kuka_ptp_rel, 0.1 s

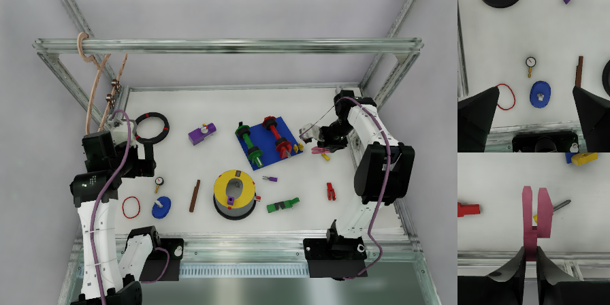R joints -5 102 83 -70 -12 -96, 336 -333 118, 3 21 -98, 100 3 4, 13. L joints 10 46 65 -61 11 9, 218 312 270, 74 -6 -67, -8 -100 0, 89. Camera -167 16 969, 51 3 -86, -1 -100 -4

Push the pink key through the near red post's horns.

R: PTP_REL {A1 1.20, A2 4.53, A3 4.39, A4 -0.81, A5 -0.31, A6 -2.06}
R: GRIP(0.0)
L: GRIP(89.6)
